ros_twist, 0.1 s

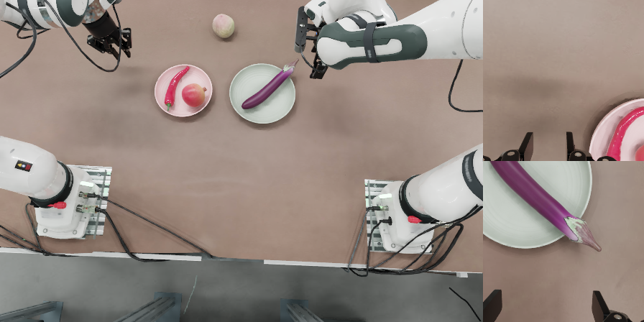R 393 -225 151, 0 9 -100, 100 -8 0, 89. L 421 380 128, -9 -16 -98, 14 -98 15, 36. Camera -178 -19 1064, 27 1 -96, 4 -100 1

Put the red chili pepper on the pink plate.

right_twist: {linear: {x: 0.000, y: 0.000, z: 0.000}, angular: {x: 0.00, y: 0.00, z: 0.00}}
right_gripper: {position: 0.089}
left_twist: {linear: {x: 0.008, y: 0.041, z: 0.022}, angular: {x: 0.03, y: -0.04, z: 0.09}}
left_gripper: {position: 0.035}
